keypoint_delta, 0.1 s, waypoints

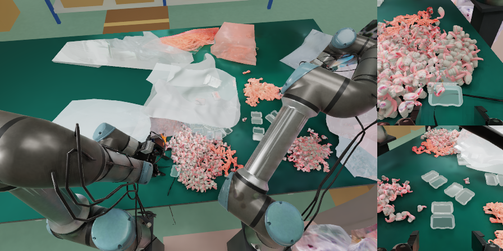R 500 828 724, -59 68 -45, -60 0 80, 68. L -116 896 381, 66 75 -12, -18 0 -98, 69. Camera 934, -1 83 55, 100 2 0

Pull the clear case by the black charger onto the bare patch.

R501501501496498502501498495 L512516494502501499498501508
